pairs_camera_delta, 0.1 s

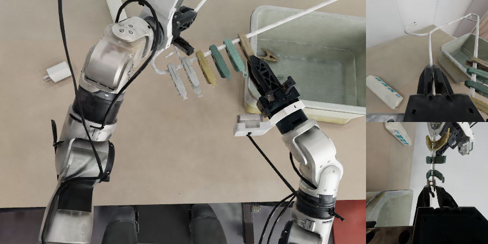R 122 -102 539, -47 -85 23, -9 -22 -97, 14. L 14 -194 553, 58 -50 64, 76 62 -20, 6. Camera 701, 4 -24 -97

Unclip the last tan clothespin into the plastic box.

R: position x=+0 y=-2 z=-3 rotation rx=+0.7 ry=+0.1 rz=-0.2 grip=-8 | L: position x=+1 y=+0 z=+0 grip=-6
